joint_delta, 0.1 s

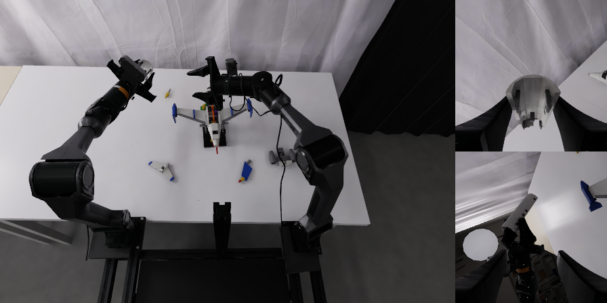R joints 20 105 -89 76 44 23, 386 68 321, 31 90 -31, -41 -17 -90, 64. L joints 1 84 -53 54 -26 -13, 452 240 311, 94 -29 -18, -34 -74 -59, 51. Camera -191 -29 918, 49 -1 -87, 2 -100 2

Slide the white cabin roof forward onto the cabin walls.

R500500500500500500501 L485485511562425539459
